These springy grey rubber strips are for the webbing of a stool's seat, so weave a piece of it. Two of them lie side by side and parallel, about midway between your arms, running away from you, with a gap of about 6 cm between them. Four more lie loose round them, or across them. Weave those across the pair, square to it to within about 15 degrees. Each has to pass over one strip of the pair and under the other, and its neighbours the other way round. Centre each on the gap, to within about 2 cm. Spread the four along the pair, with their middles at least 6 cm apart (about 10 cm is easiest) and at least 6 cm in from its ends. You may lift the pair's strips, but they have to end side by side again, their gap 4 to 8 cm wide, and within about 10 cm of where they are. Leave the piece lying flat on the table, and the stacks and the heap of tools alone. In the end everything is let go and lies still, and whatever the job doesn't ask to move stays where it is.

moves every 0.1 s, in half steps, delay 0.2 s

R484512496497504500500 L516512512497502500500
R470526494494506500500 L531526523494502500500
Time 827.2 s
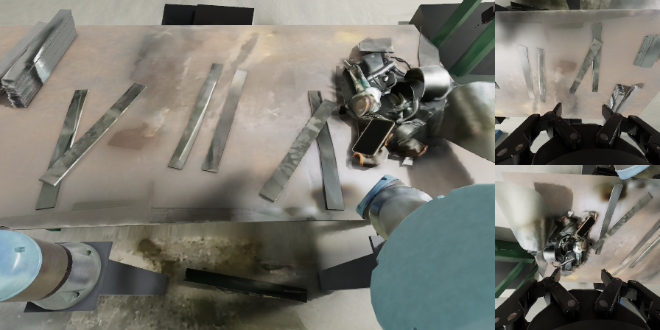C559 R620557368498587549400501495088 L373561359500588548400502497088

R444548489490512499500 L558550543490504499500
R433558487489514500500 L573562554489504500500
R415572483486518500500 L591576566485506502500
R409576481485520502500 L596580570483508501500
R400584481482522502495 L599584573483508501495
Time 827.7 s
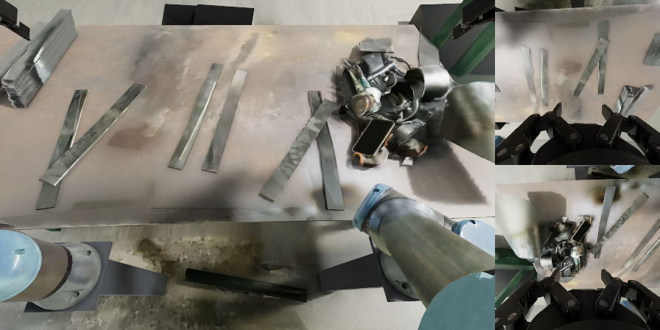C559 R609567365502590543400501503088 L385571368501591542400502500088

R400584481482522502495 L600582574483508501495
R400586481482522502494 L603582574485508502493
R400586481483522503500 L602582573483508501500
R400586481482522505500 L602582573483506501500
R400586481483522506500 L602582573482506502500
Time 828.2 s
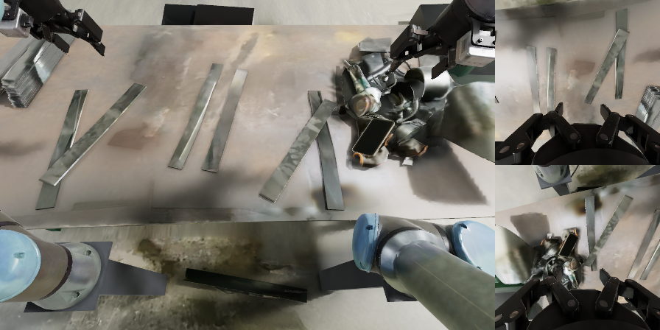C559 R586586361507595529402501521081 L408591384503596529400501506081

R402584479483522506500 L603582574483508503500
R402586479483522506500 L602582573485508502500
R400584481483520506495 L600584574485508502500
R399586479483520506495 L600584574482506502500
R400584481485520508494 L600584574482508502494
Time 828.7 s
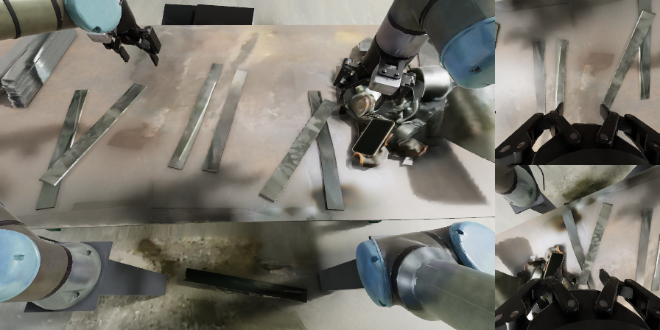C559 R564605357506599515407500537081 L430609401502599516401500512080

R402582479485522508500 L600584572483508503494
R413574482485520508500 L591578563486508503493
R423566483486518506500 L584570559486506503500
R443548491492512506500 L562552545487504502500
R454536493493510504500 L548540534490504502500
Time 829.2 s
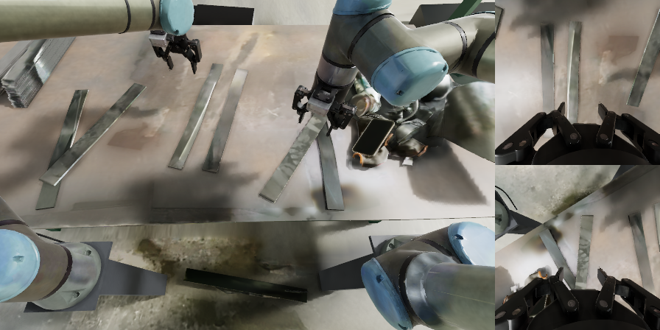C559 R542623352502600502414500552075 L453628417501600503402500517073

R476518497 L522520515
R489510498 L510510507
hold
hold
R506520508504500498500 L500522494
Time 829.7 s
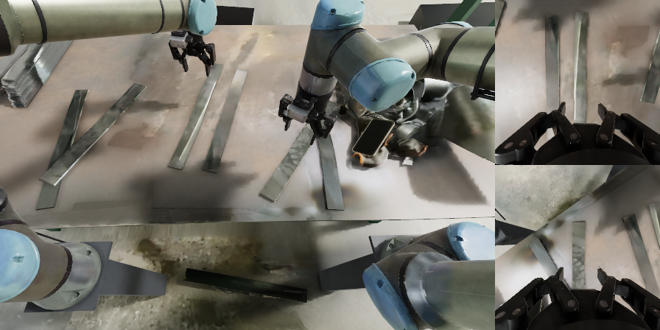C559 R538627351500600499416500555075 L457631420500600499402500519073

R512540517506500497500 L498542490
R522574529508500494500 L498570482
R527590536510500493500 L496582477
R531604540511500491500 L496592475
R533604541511500491500 L495592476
R530596539510500493500 L498582479
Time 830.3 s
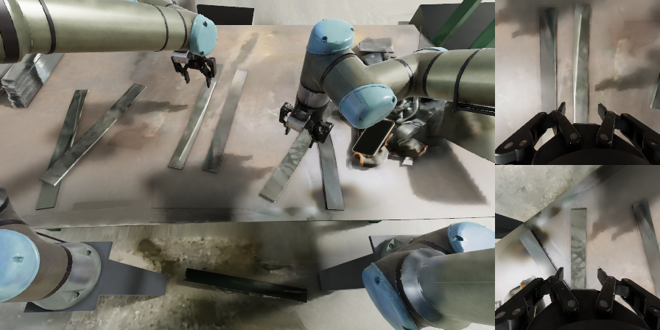C559 R542642358504600506416500554075 L457645417500600499402500519073

R527588533508500494500 L496572480
R519564521506500497500 L498552487500498500500
R513546512 L497542492
R507530504 L500530497
R504530501 L500528497
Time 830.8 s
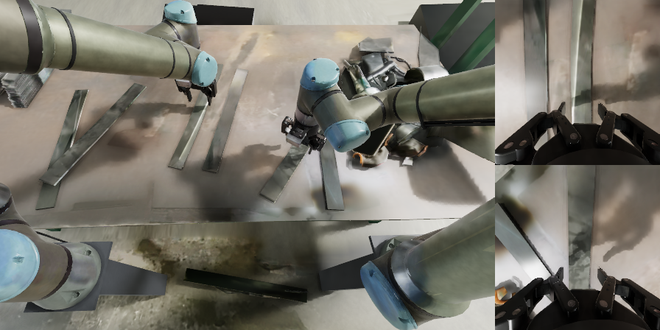C559 R546659365508599512416500554075 L456661413500600500402500518073

R501520499501500499491 L501518499500500500493
R501512499501500499491 L500510497500500500493
R501504499500500500485 L501504499500500500486
R503504497499500499493 L501504499500500500492
R501504499499500499484 L500502500500500500484
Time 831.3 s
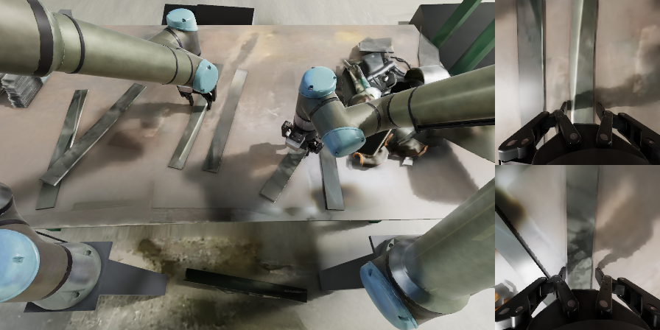C559 R547663365508599513416500554066 L456664413500600499402500518066

R501502499499500499490 L500502500500500500491
R500502500500500500460 L500502500500500500460
R500500500500500500460 L500502500500500500460
R500500500500500500460 L500500500500500500460
R501500499500500500460 L500500500500500500460
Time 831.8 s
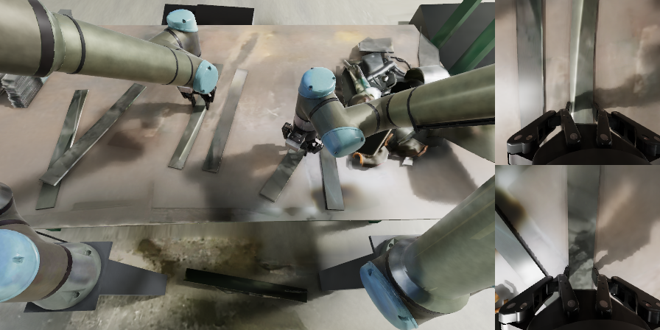C559 R547663365508599513416500554051 L456664413500600500402500518049

L500500500500500500460
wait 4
R500480500 L500476500493500502490
R500458500 L500452503483500503490
R499424501 L502418510473500505490
R499408504 L503400517468500505490
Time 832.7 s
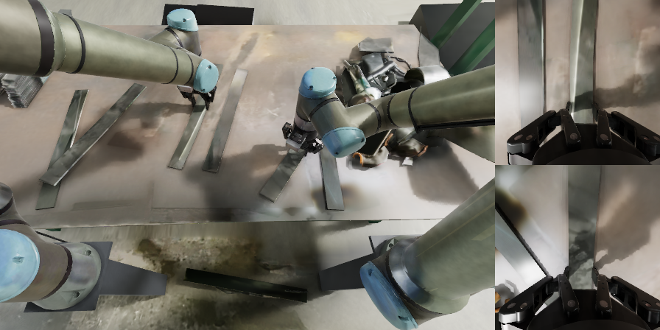C559 R547660364508599512416500554051 L456661413499600495402500518049

R499398504 L504396523465500505490
R500400503 L504398528465500505490
R499420501 L504418528472500504490
R499438501 L502436524477500504490
R499470501 L500468511489500503490
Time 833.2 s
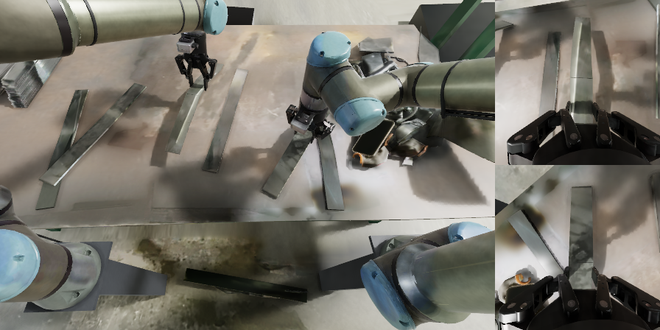C559 R547640365508599512416500554051 L457639418495595470402500518049

R499484501 L499486507
hold
hold
hold
hold
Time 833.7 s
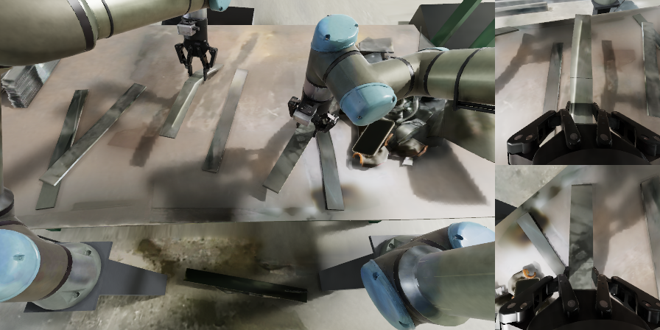C559 R547636365508599512416500554051 L457635419493593465402500518049

hold
R487498505500490500490
R476498508500480500490
R454496514500462500490
R444494519500452500490
R429492524500442500490
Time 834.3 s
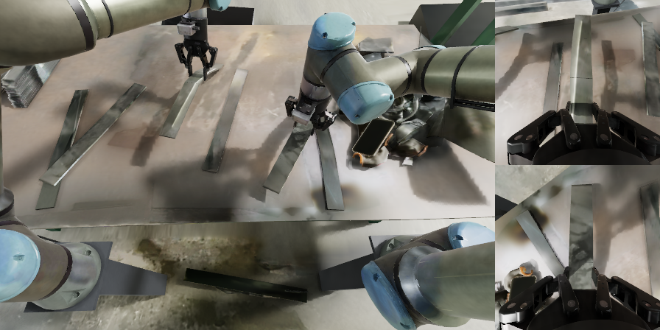C559 R543635366507599513411500545051 L457635420493594465402500518049

R427492525500440500490
R425496528500436500490
R426498532500436500490
R428504539500436500490
R431508545500436500490
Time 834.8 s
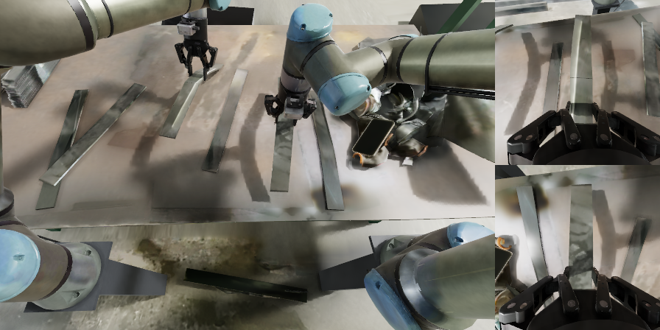C559 R527634372500599515400500499051 L457635419493594465402500518049

R437516553500436500490
R438518557500436500490
R443526567500438500490
R444530571500436500490
R449536578500436500490
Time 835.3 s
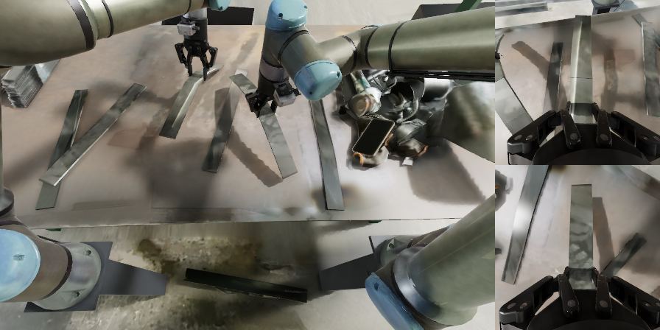C559 R512636384493599513413500452051 L457635419493594465402500518049

R451538582500436500490
R453540585500438500490
R453542585499438499490
R451544591499442499490
R451546597499446499490
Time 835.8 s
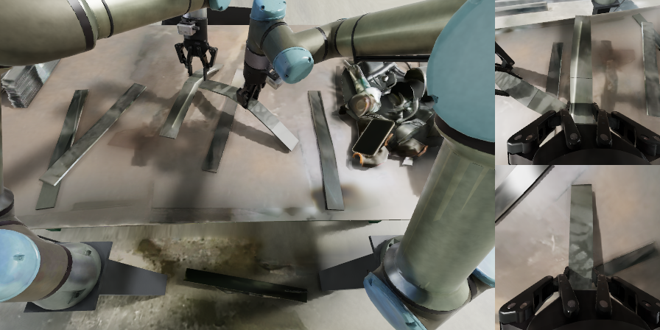C559 R501644402487599509446500416051 L457635419493594465402500518049

R452546598500458500490
R458546595500468500490
R459544593500480500490
R461544595500484500490
R469536580500488500490
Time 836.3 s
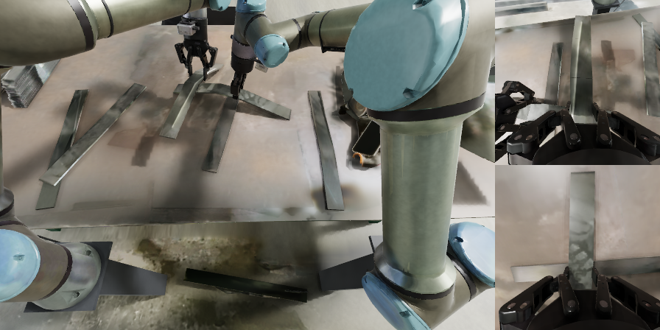C559 R490653423486599504476500403051 L457635419493594465402500518049

R475532567500490500490
R486524553
R488522551
R493518546
R492516544
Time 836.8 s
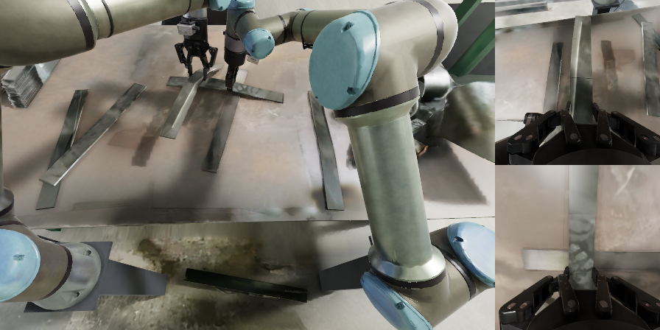C559 R484659439485599504482501402051 L457635419493594465402500518049

R497512527497500500522
R499510513497500500522
R503506500499500499522 L500518492507500498490
R503506500500500500515 L498538485514500497490
R507484498 L496566475524500495490
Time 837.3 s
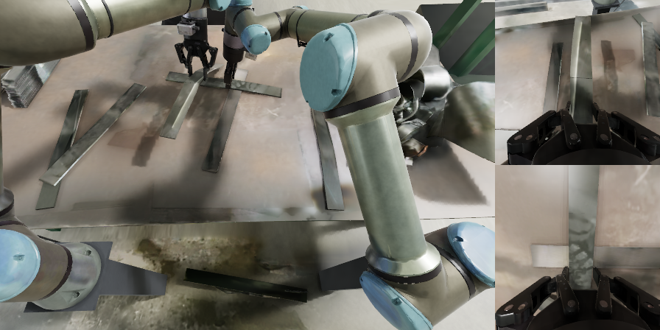C559 R483660444485599503482500402070 L457636419494594466402500518049

R508464497 L496580472527500495490
R517438488 L498590473532500495490
R518432478501500501500 L498590479532500495490
R525428447502500507500 L500574486530500495490
R528430423502500510500 L500558492527500495490
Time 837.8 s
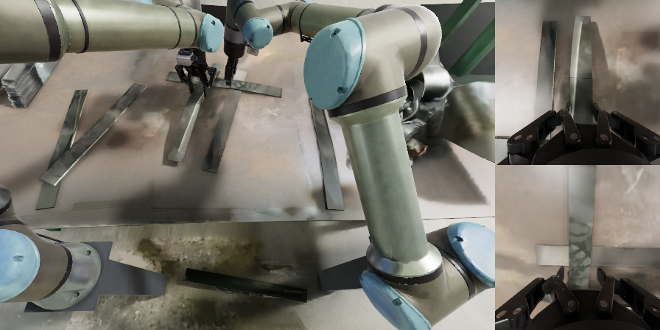C559 R485652442485599503482500402073 L456653414498599487402500518049

R533426400502500513500 L501540496517500497490
R535424395503500514500 L500534497510500498490
R537424393503500514500 L501518499
R536424394503500514500 L500514497
R532432404503500511500 L500506497
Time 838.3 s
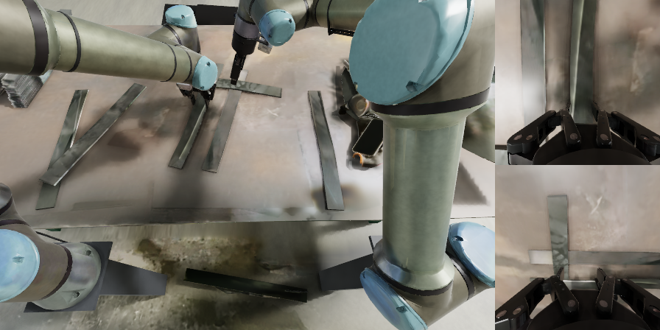C559 R492636421475597504482500402073 L456662413500600500402500518049

R528440414503500511500 L500506497
R522456438503500508500 L500506497
R517466453502500507500 L500504497
R509484478
R504494490
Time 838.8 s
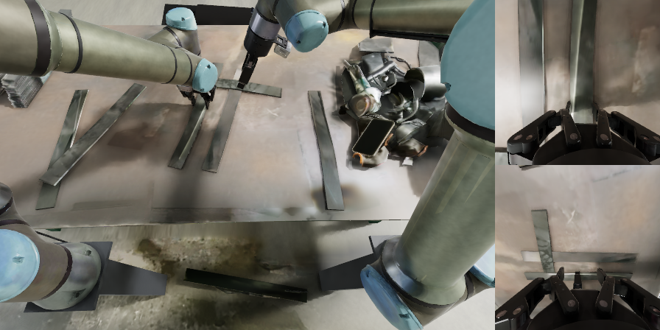C559 R497624404468594506482500402073 L456663413500600500402500518049

hold
hold
R499504499500508497500 L500502500500500500524
R496506496498516496500 L500502500500500500524
R490510493497526494500 L500502500500500500524
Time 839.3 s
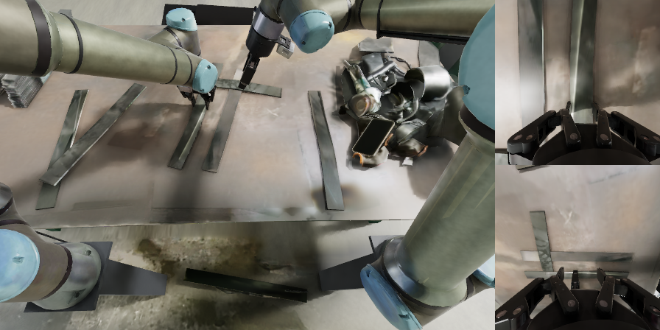C559 R497623403467594507481500402073 L456663413500600500402500518049

R488514492497530494500 L501500501500500500519
R485518489498536493500 L501478501500500500507
R484518488497540492500 L501454501
R483520486495546490500 L486426495
R480520487493550490500 L474416490
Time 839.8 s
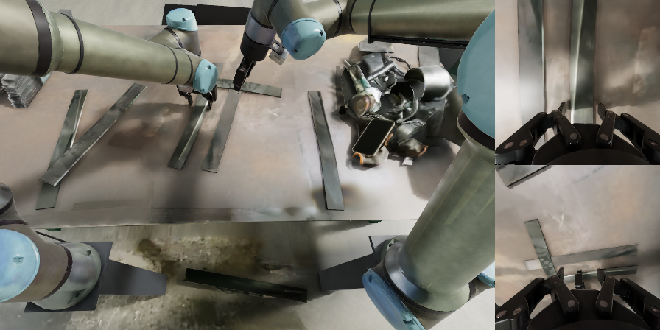C559 R495625401474596512458500409073 L456661413500600499402500518073

R478520485493554490500 L432430470501504499500
R478518485493554490500 L402450452500506500500
R481520485491554492500 L376464439500508500500
R480520487491552492500 L376464439500508500500
R478520485490552493500 L372466438501508499500
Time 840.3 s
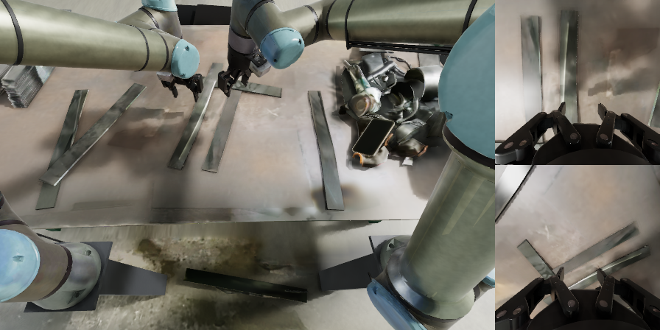C559 R490629398487598515425500434073 L441647405500600499402500521073

R477520484490552493500 L372464438501508499500
R480520484490554496500 L372464438501508499500
R478520485490554496500 L373464436500508500500
R478520485490552496500 L372466435500508500500
R478520485487552496500 L372466435500506500500
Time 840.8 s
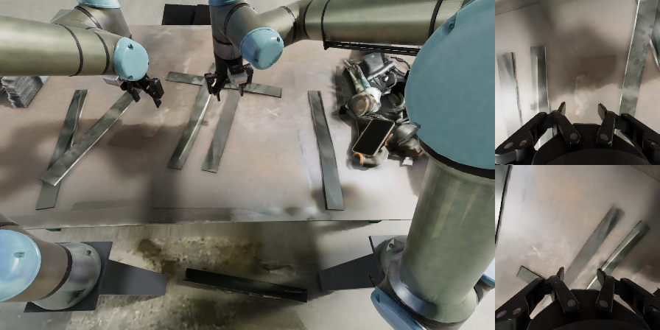C559 R486634394496599510405500470073 L412640391500600499404500527073

R481518485489546498500 L370466437501506499500
R481514488490542499500 L370466437501506499500
R484512488494534500500 L370466437500508500500
R487512491494532500500 L373466436500508500500
R490512490494524500500 L385470442500508500500
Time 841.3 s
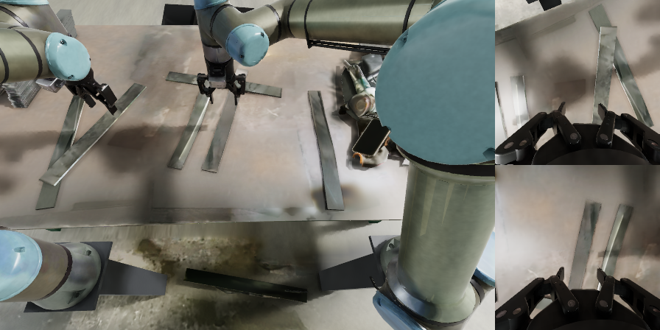C559 R481637392500600503400500505073 L383633377500600500405500533073

R490510493494520500500 L395472446500506500500
R493506496497512500500 L422480460
R497502497 L441484470500504500500
L471492487
L487494493
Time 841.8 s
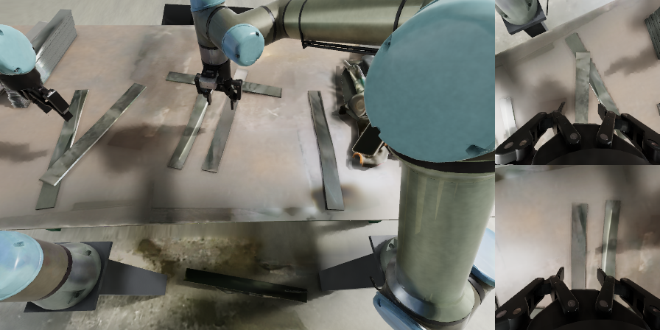C559 R480639390500600500402500519073 L362628366500600499407500537073

hold
hold
R500518494 L502518507504498498500
R500534492 L506540514507498498500
R498558487 L511574524510500495500
R498570485 L515590531510500495500
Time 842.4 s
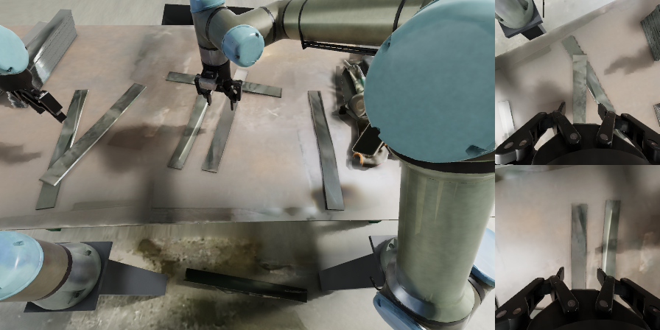C559 R480641390500600500402500519073 L360630366501600501407500537073

R499574483 L517604535513500495500
R499572483 L515604536513500495500
R500560486 L514594532513500495500
R500552489 L512584528510500495500
R500536494 L509560517506500497500
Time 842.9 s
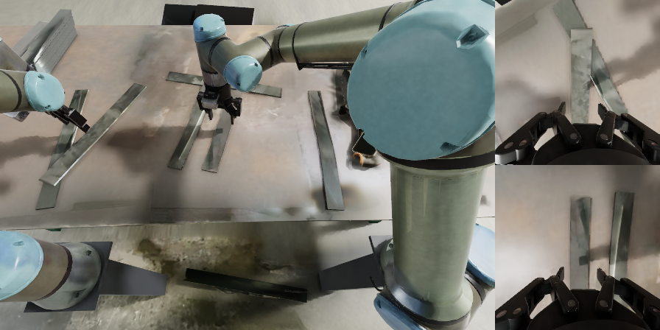C559 R479656386500600500402500519073 L364651374504599511407500537073

R500530497 L507544510
R500524497 L503528503
R501524499 L501528501
R501518499500500500493 L500518500501500499493
R500512500500500500493 L500510500501500499493
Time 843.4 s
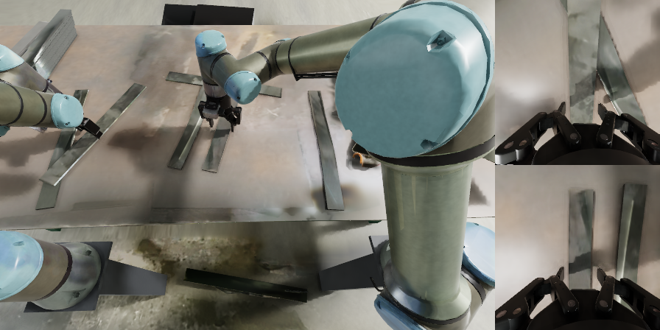C559 R479662385500600500402500519073 L365662376505599513407500537073

R500506500500500500487 L500502497501500499486
R500504500500500500493 L501502499500500500492
R500502500500500500484 L500502500500500500484
R500504500500500500491 L500502500500500500491
R500504500500500500460 L499502501500500500460
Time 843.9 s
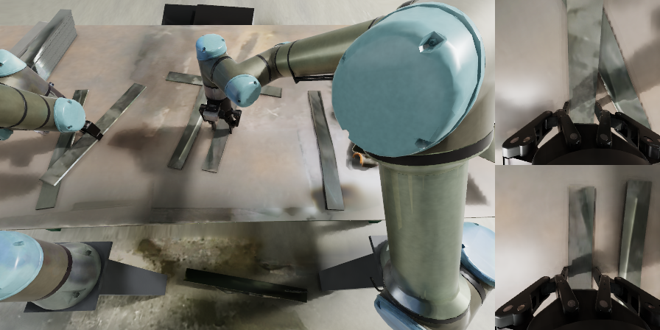C559 R479663385500600500402500519058 L365663376506599514407500537059

R500502500500500500460 L500500500500500500460
R501500499500500500460 L500500500500500500460
R501500499500500500460 L500500500500500500460
hold
hold
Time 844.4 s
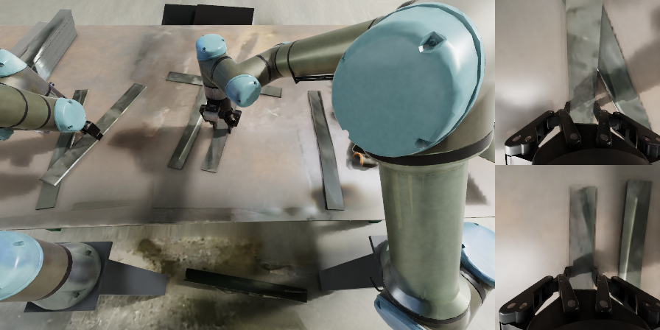C559 R479663385500600501402500519051 L365663376506599514407500537054

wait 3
R501484501490500502490 L500478500
R501466501483500503490 L500458500
R500434508469500507490 L500424500
R502412515463500507490 L500410500
R502396527455500510490 L500398503
R505398530455500510490 L500400503
R508404538455500510490 L500420503
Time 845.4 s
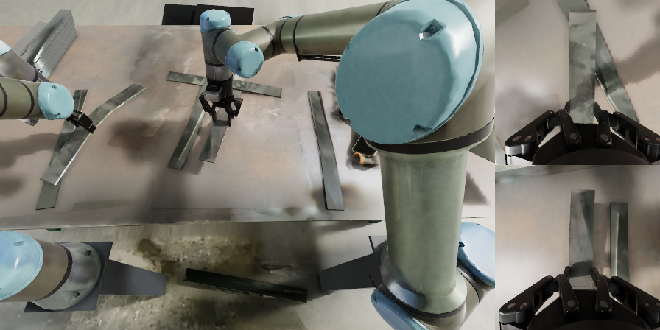C559 R480650387496597477402501519051 L365648376506599513407500537054

R508410541459500508490 L500438500
R507432539469500507490 L500470500
R504448531476500505490 L499484501
R503474517489500503490
R503488508
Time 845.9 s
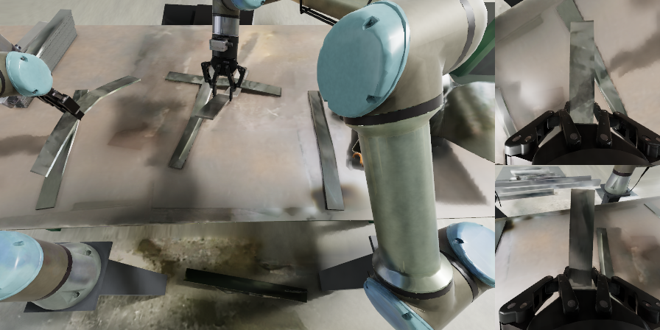C559 R481632394491586451402500519051 L365636376506599514407500537054

hold
R500496503
R500496503
R500496503
R500496503
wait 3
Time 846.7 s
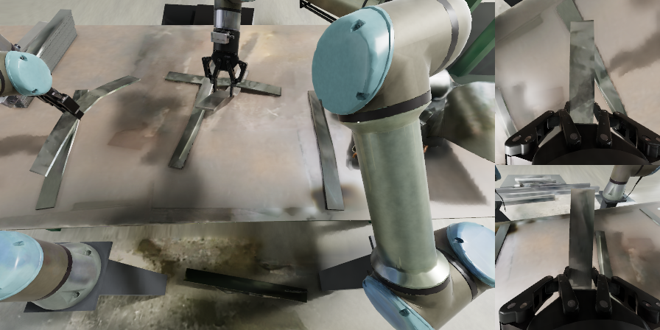C559 R481630395490585449402500519051 L365636376506599514407500537054

hold
L524500503500510500490
L550500508500520500490
L594502514503538500490
L617502519503546500490
L641504522504558498490
L648504523503560497490
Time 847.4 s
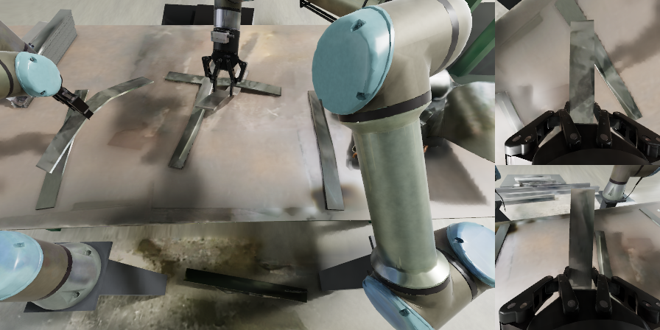C559 R481630396490585449402500519051 L378636378508599513416500554054

L651508529503564497490
L648510534503562497490
L643518540503562497490
L639522542501562496490
L635530549501564496490
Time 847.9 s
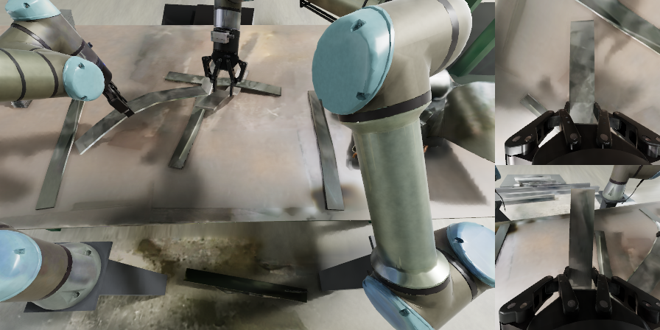C559 R481630396490585449402500519051 L411638385516598509451500587054

L632532552501564496490
L625538556501560496490
L621538558501556496490
L601542562500542497490
L590544562499534499490
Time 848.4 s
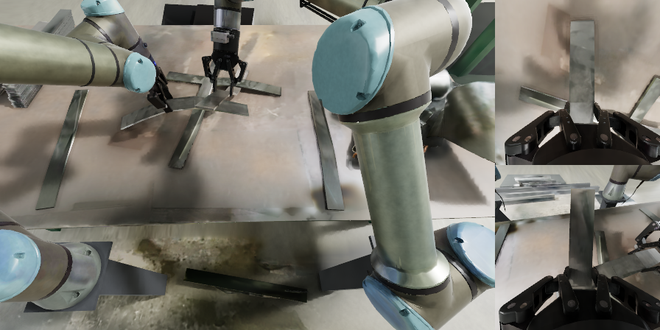C559 R481630396490585449402500519051 L442646399522597500500500600054

L574546567499522499490
L572546570500520500490
L557540562500512500490
L549534553500510500490
L535524544
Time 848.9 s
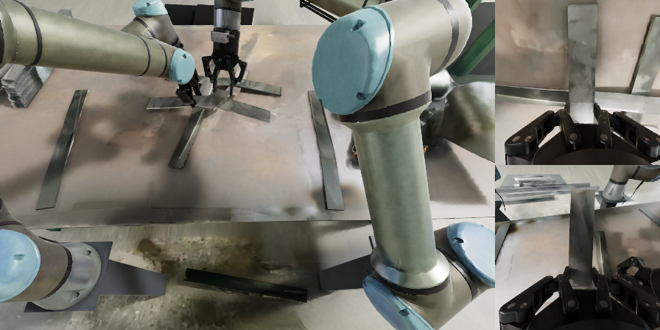C559 R481630396490585449402500519051 L458655412523597496516500599054

L531520543
L525516537
L524514536
L516510521500502500519
L509506508500502500519
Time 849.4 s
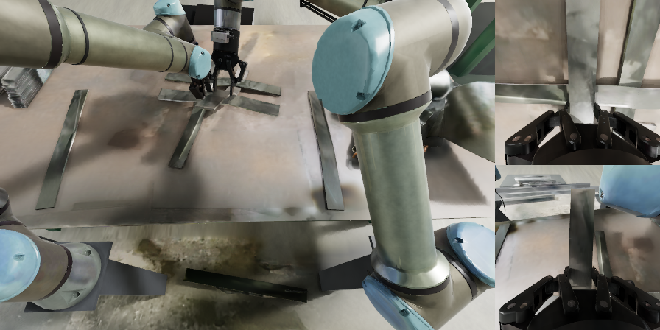C559 R481630396490585449402500519051 L464659422523597496518500598054

L501504499500500500519
L500502497500500500514
L496482499
L493462499
L484434496
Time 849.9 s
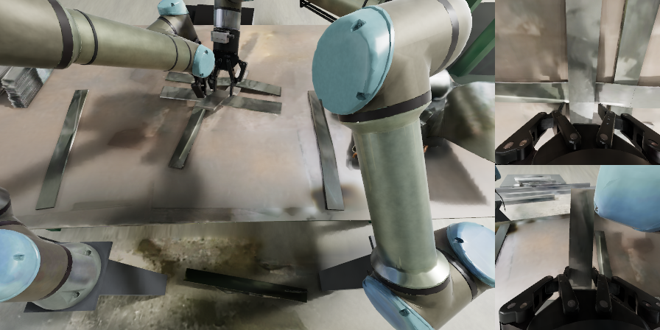C559 R481630396490585449402500519051 L465660423523597496519500598073

L477424495
R498516490507500498490 L454416479500500494500
R498532482514500497490 L438414464498500493500
R495560468525500493490 L420408450498498490500
R494572462532500492490 L419406449498498490500
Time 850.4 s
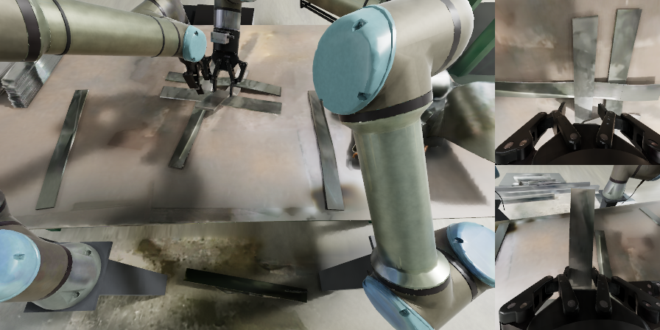C559 R481632394490587452402500519051 L458644420525597495519500598073

R493588461539500490490 L423414453500500489500
R495590465542500490490 L432422459498500490500
R495590473542500493490 L452442469498500493500
R496582477541500492490 L462456476
R500564486534500493490 L481478488
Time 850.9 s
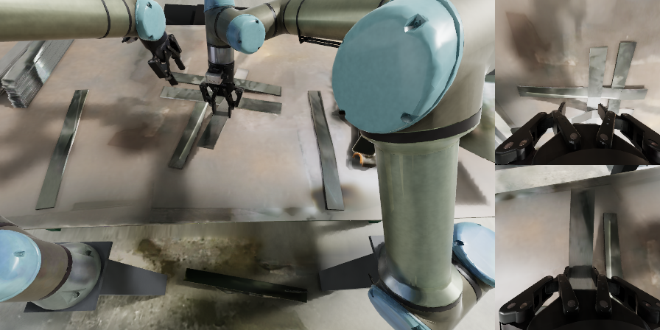C559 R480651387496598480402500519051 L442626410532595494518500598073

R500548489528500493490 L490490493
R500536492517500497490 L500498500
R500532492510500498490
R500522494
R503516494
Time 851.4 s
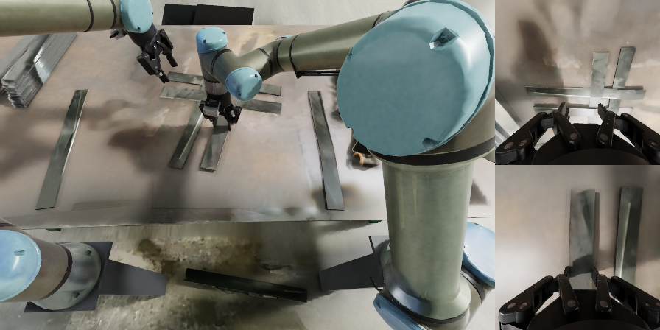C559 R479661386499600500402499519051 L440623408532594493518501598073

R503510494
R503508494
R503508494
R501506496
R501504496
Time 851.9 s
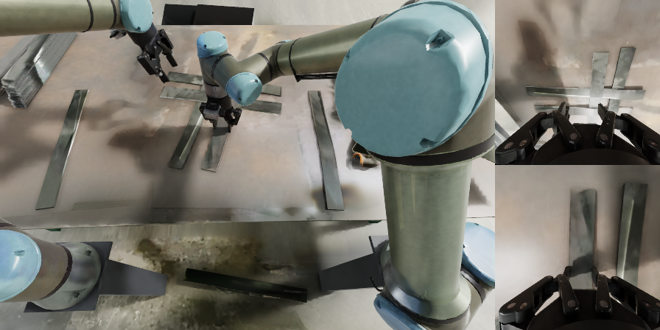C559 R479662386499600501402499519051 L440623408532594494518500598073

R500502497
hold
hold
hold
hold
